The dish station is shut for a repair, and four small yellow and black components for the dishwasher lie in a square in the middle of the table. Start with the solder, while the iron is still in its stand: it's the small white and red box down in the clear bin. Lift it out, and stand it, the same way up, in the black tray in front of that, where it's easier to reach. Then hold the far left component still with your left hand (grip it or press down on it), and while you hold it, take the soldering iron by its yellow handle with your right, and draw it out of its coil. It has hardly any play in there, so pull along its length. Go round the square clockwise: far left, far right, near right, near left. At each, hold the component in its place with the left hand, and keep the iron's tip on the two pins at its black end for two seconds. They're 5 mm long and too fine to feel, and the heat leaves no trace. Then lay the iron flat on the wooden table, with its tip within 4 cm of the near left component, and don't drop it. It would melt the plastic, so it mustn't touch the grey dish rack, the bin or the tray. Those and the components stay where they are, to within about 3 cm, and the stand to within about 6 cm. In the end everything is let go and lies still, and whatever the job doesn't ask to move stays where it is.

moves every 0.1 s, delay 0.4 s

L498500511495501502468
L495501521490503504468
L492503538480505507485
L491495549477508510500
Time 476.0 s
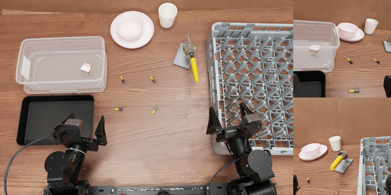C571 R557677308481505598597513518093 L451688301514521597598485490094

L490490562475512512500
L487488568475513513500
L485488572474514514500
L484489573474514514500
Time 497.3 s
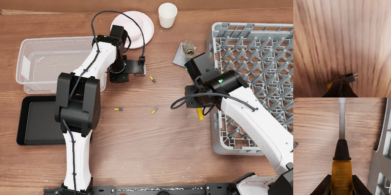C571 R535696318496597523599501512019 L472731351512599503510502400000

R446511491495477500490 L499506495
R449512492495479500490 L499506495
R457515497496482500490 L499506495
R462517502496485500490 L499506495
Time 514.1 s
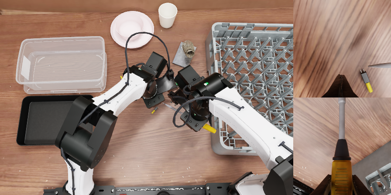C571 R535702299506600494569501572019 L504724327523596514545502411000

R494504499 L503491497503499497500
R495501499 L503489497503500497500
R495500499 L504488497503500497500
R495500499 L504488497503500497500
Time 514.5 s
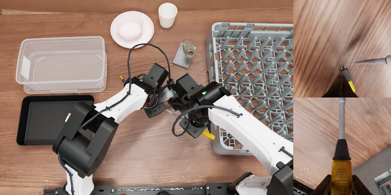C571 R535706296506600494570500571019 L504728321523596514546502411000

R495500499 L503487497503500497500
R495500499 L503487497502500497500
R496500499 L503488499502500497500
R497500499 L503491500
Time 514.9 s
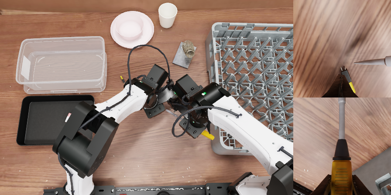C571 R535707296505600494570500571019 L504729321523596515547503412000

L502496499
L501499498
L501500498
hold
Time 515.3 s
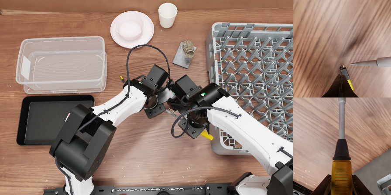C571 R534707296505600495571501571019 L505726321524596517547504412000

L502499500
L502499500
hold
hold
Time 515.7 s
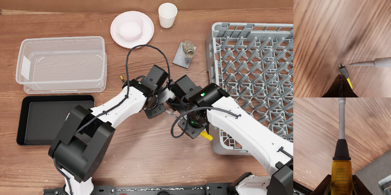C571 R533707296504600494571501570019 L504726320524595517547504412000

hold
R499502502 L501501500
R498504503 L501503499499500500500
R497505504500498499490 L500508498498500501500
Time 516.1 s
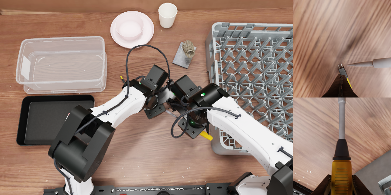C571 R533707296504600494571501570019 L505726320525595517547503412000

R498507504 L499512496497500502500
R498508504498498498490 L496517496496500503500
R498508505498498498490 L494522495495500504500
R498506505499497499490 L494524494495500505500
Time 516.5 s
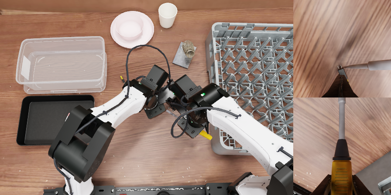C571 R533707297503600496571501571019 L505726320525595517547503412000

R497504506 L494524494495500505500
R498502505 L494519496496500504500
R499502504 L495517496496500504500
R499501503 L495515497497500503500
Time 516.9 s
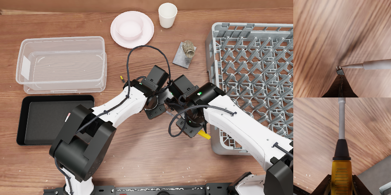C571 R532709297504600494571501571019 L505728319525596515547502412000

R499501503 L495514497497500503500
R499500504 L495514497497500503500
R499499504 L495514497497500503500
R499498504 L496511497498500503500
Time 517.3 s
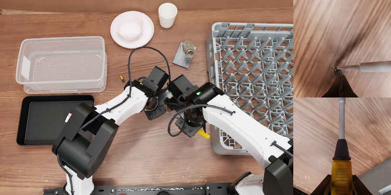C571 R532709297504600494570501571019 L505729319524596514547501412000

R499498503 L496508498
R500498502 L496507499
L496507499
L497507499
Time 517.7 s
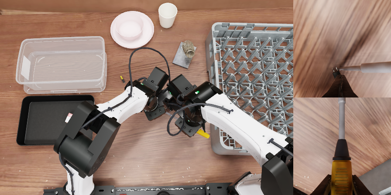C571 R532710298505600493569501573019 L505730319523596513547501412000

L497507499
L496507498
L496507499
L496507499
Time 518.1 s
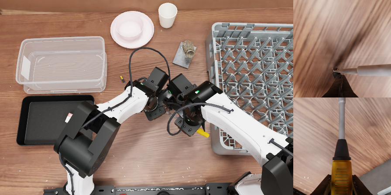C571 R531710298504600494569501573019 L505730319523596513547501412000

L496507498
L496507498
L496507499
L496507498
L497507498
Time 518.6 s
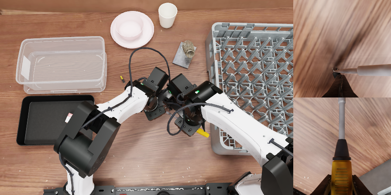C571 R531710298504600494569501573019 L505731319523596513547501412000

L496507499
L496507499
L496507498
L497507499
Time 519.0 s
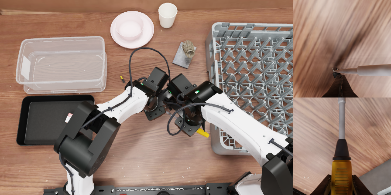C571 R531710298504600494569501573019 L505731319523596513547501412000

L496507499
L496507498
L496507498
L496507499
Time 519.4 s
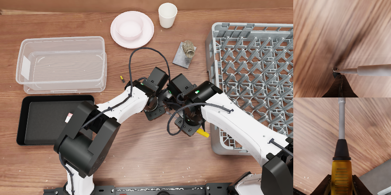C571 R531710298504600494569501573019 L505731319523596513547501412000

L496507498
L497507498
L496507498
L496507499
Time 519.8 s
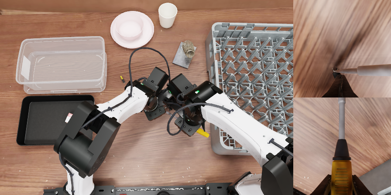C571 R531710298504600494569501573019 L505731319523596513547501412000

L496507498
R502494499 L499493502502500500500
R503488497 L502479507505500497500
R498480495 L501473508507500496500
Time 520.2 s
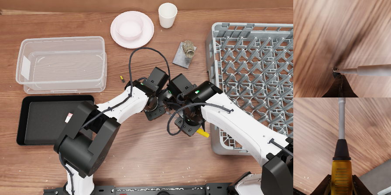C571 R531710298504600494569501573019 L505731319523596513547501412000

R492473494 L501467509508500495500
R474479495503501502490 L485469508507500497500
R458487494503502502490 L469475505505500498500
R451495494502504501490 L452481502503500500500
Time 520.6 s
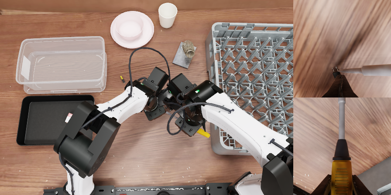C571 R532708297506600493569501573019 L505730319523596513547501412000

R451501494500506500490 L446482500502502501500
R457503494499507499490 L449483500502503500500
R461503493499507499490 L453484502503504499500
R466505494499506499490 L460489502503505499500
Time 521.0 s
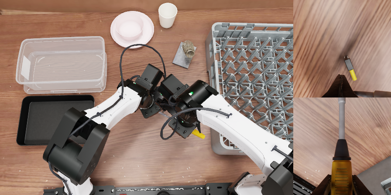C571 R523701295505600495566500575019 L499724321525595518548504413000

R470508495499505499490 L465494501503505499500
R478513497499505499490 L473499501503505499500
R483516499499504499490 L479502501503504498500
R489516500499503499490 L488502503504504498500
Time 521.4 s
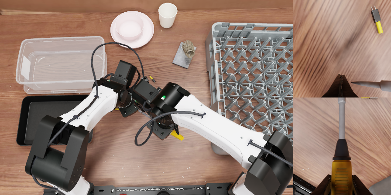C571 R507701294504600497568500573019 L479722321522596517550504413000

R490514501 L494503502503503498500
R494510500 L498501501503503498500
R496507499
R497506498 L498498500
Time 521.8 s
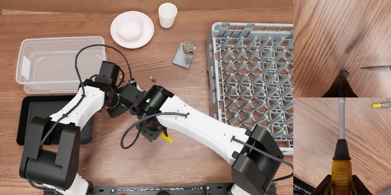C571 R502704294505600496570499572019 L472725321522596517548504413000

R497506498 L499497501
R497506498 L499497501
R498505498 L499497501
R499503498 L499497501
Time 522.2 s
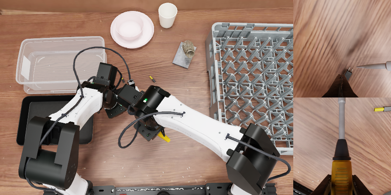C571 R501706294505600496570499571019 L471726321523596518546506411000

L500496501
L501496501
L500497501
L500497501
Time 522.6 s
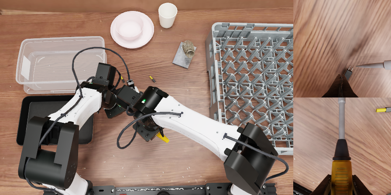C571 R500707294505600496571499571019 L471726321524595518546505411000

L500497501
L500498501
hold
hold
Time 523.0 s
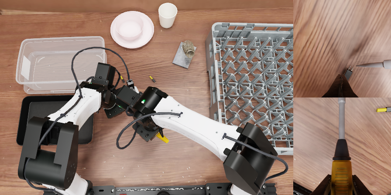C571 R500707294505600496571499570019 L471726321524595518546505411000

hold
R499502501 L498502500499499501500
R498504501 L496504500499499503500
R497506502 L496508499497499503500
R497506502500499500490 L496513497496499503500
R497505502 L496518495494499503500
R498504502500498500490 L496522492492499503500
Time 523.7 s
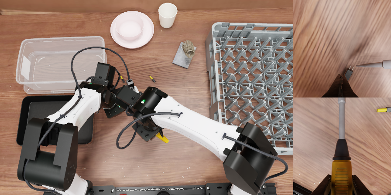C571 R500707294505600496571499570019 L471725321524595519546506411000

R498504502 L496521493493499503500
R498503502 L496518494494499503500
R499501501 L496514495495499503500
L497511496496499503500
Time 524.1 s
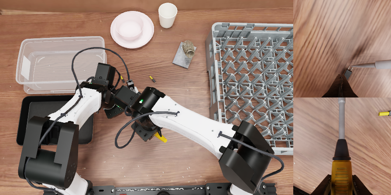C571 R499709295505600496571499570019 L471727320524596517546504411000

L497510497497499503500
L497509497497499503500
L497509497497499503500
L497509497497499503500
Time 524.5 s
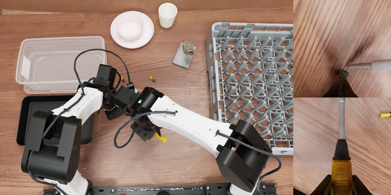C571 R499710295505600496571499570019 L470730319523596513546501411000

L497508498497499502500
L497507498498499502500
L497507498498500502500
L497507498498500502500
L497507498498500502500
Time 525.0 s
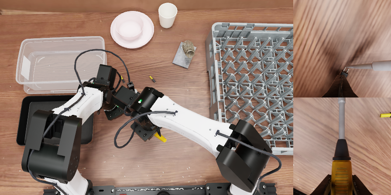C571 R499710295505600496570499571019 L470730319523596513546501411000

L497507498498500502500
L497507498498500502500
L497507498498500502500
L497507498498500502500
L497507498498500502500
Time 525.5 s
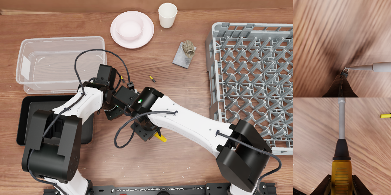C571 R498710295505600496570499572019 L470730319523596513546501411000

L497507498498500502500
L497507498498500502500
L497507498498500502500
L497507498498500502500
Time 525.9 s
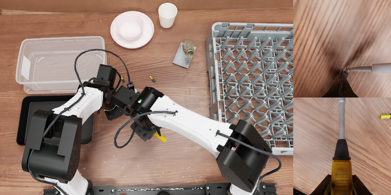C571 R498710295505600496570500572019 L470730319523596513546501411000

L497507498498500502500
L497507498498500502500
L497507498498500502500
L497507498498500502500
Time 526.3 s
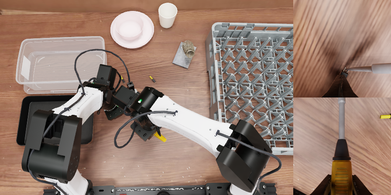C571 R498710295505600496570500572019 L470730319523596513546501411000

L497507498498500502500
L497507498498500502500
L497507498498500502500
L497507498498500502500
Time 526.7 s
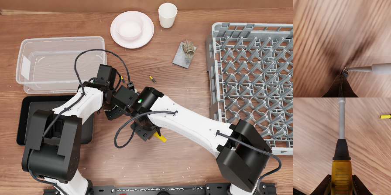C571 R498710295505600496570500572019 L470730319523596513546501411000

L497507498498500502500
L497507498498500502500
L497507498498500502500
L497507498498500502500
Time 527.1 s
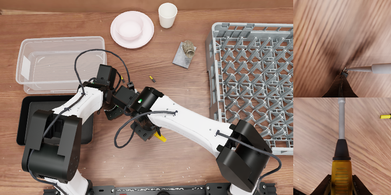C571 R498710295505600496570500572019 L470730319523596513546501411000

R504500496503499504490 L498493504503500501500
R508500491506498508490 L500479510508500500500
R516506485511496513490 L500473512510500500500
R520508483514495516490 L501468514511500499500
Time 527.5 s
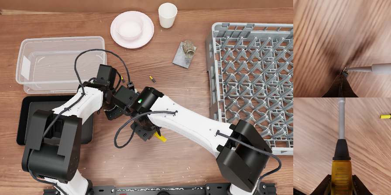C571 R498710295505600496570500572019 L470730319523596513546501411000

R523516485515495515490 L498467509502500499500
R523525488514495513490 L494467505493500500500
R521528491513495511490 L486463506497500499500
R520528493512495509490 L480464507503501498500
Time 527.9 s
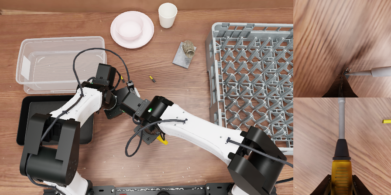C571 R499712294492600505569502573019 L470727320523596517546505411000

R517525496511496508490 L479469498504502497500
R516523497509496507490 L482466499506503497500
R515521498508497505490 L488468502507503496500
R513519498507498504490 L491473503506503497500
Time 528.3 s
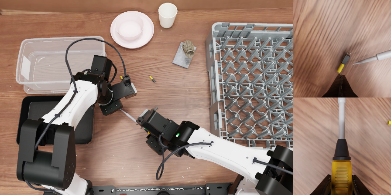C571 R502719291472594520565503576019 L466719319520597509548499412000

R512516499504499502490 L497478507506503497500
R512517498 L501481508506503497500
R512517498 L503484509506503497500
R512515497499501497490 L504484508506502497500
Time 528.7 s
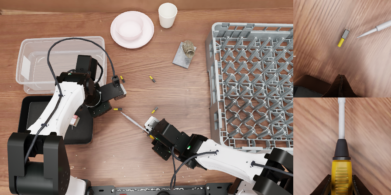C571 R503726291460587528560502580019 L458714315520598508549497413000

R511511497 L503484508506502497500
R511508498 L503484508506501497500
R510507498 L503487507505501497500
R510507498 L502492504503501498500
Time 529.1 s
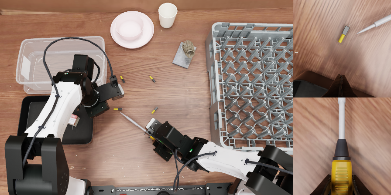C571 R503729291458585530559501580019 L457713315520598508547498412000

R510507498 L501498501
R509506499 L501499500
R508505499 L500500500
R508505498
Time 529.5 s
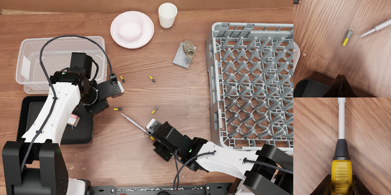C571 R504730291458586530559501580019 L458709317523597513546501411000

R508505498
R504503499500501499524 L500500500500499500540
R500500500500500500524 L500500500500499500540
R499495502501500501519 L500500500499500500525
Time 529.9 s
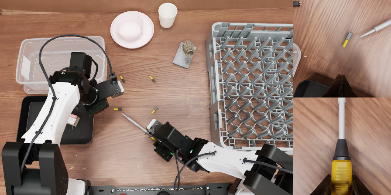C571 R504730291457585530559501580019 L458709317523596513546501411000

R497491503502500502500
R494482505503500505500
R491473506505500507500
R490461506506500509500
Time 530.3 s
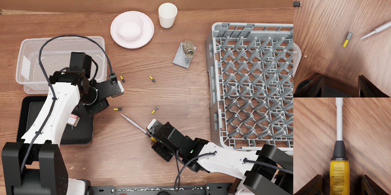C571 R504730291457585530559501580041 L458709317523596513546501411040

R491455504506500509500
R492453503506500508500
R492453503505499507500 L500502499
R490456504505499507500 L500502499
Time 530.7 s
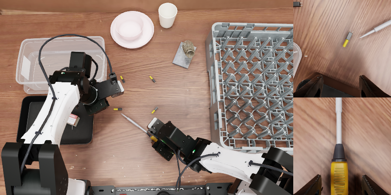C571 R504726292455583532560501580041 L458708317523596513546501411041

R487458505505499507500 L500502499
R487468505504499507500 L500502500
R487475505503499506500 L500502500
R488480504503499505500
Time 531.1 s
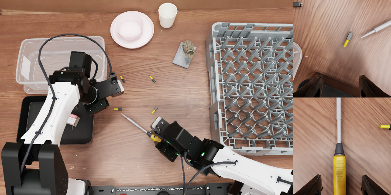C571 R506716290453582534560501580041 L458708318523596513546501411041

R488480505503499505500
R488480505503499505500
R487480505503499505500
R490483503503499505500
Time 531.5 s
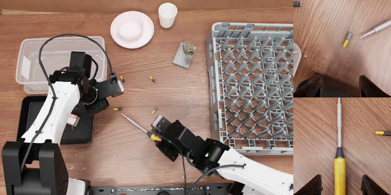C571 R506713291453581535560501580041 L458709317523596513546501411041

R494491501501499503500
R497496500
R498499500
hold
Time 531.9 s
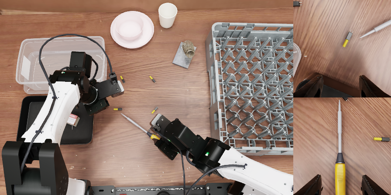C571 R504710292451579537560501580041 L458709317523596513546501411041

hold
hold
hold
hold
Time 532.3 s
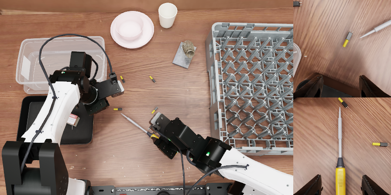C571 R504708292449578538560501580041 L458709317523596513546501411041

hold
hold
hold
hold
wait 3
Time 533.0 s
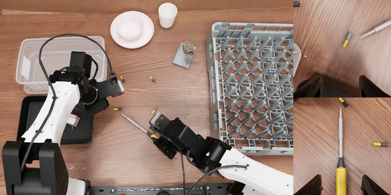C571 R503708292449578537560501580041 L458709317523596513546501411041

hold
hold
hold
hold
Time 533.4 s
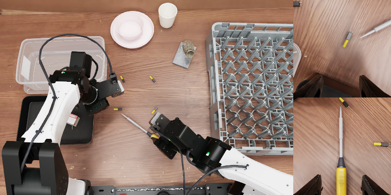C571 R503708292449578537560501580041 L458709317523596513546501411041

done
